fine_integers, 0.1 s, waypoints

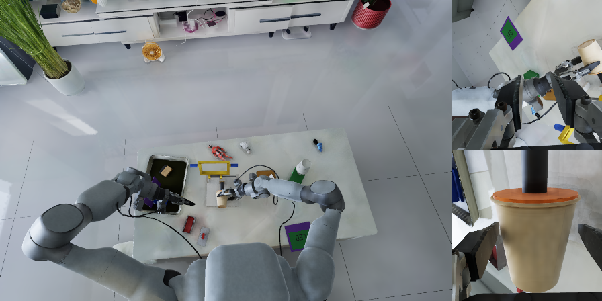R 420 31 58, -4 70 -71, -15 -71 -69, 77. L 332 174 358, -15 -76 -63, 42 52 -74, 27. Camera 69 29 1474, 42 -2 -91, -7 -100 -1
41985,3125,5820,-23594,1536,1177,7748,33226,17385,35832,7056,26991,-13320,2705

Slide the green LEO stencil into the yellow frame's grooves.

40787,198,8820,-23522,1422,1484,7768,33297,17376,35802,7005,26965,-13261,2692
